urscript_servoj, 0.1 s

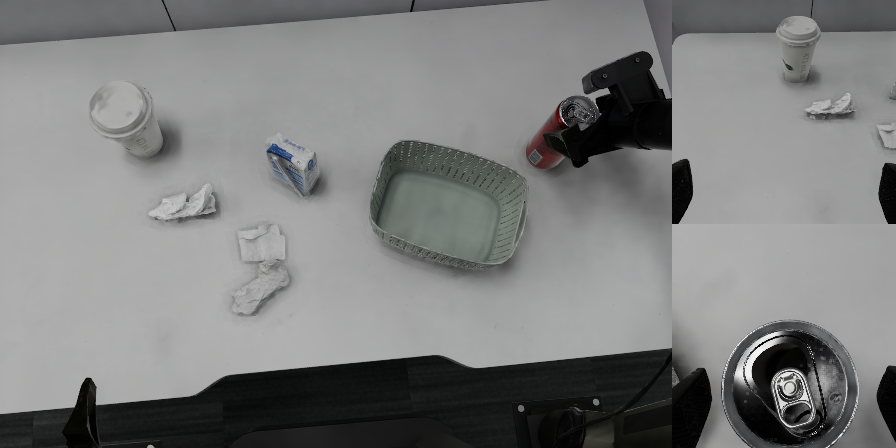R joints -21 103 -70 35 45 -72, 414 -368 128, 46 27 -84, 48 -87 -2, 87. L joints -4 1 -28 3 61 0, 114 304 249, 86 -4 -50, -4 -100 0, 100. Camera 99 -2 859, 26 -2 -96, -9 -100 0
servoj([-0.3724, 1.8019, -1.2225, 0.6086, 0.7925, -1.2606]) # right
rq_move(32) # right
servoj([-0.0769, 0.0115, -0.4969, 0.0460, 1.0635, -0.0036]) # left
rq_move(0) # left

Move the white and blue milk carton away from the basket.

servoj([-0.3978, 1.7137, -1.2602, 0.5517, 0.9165, -1.2019]) # right
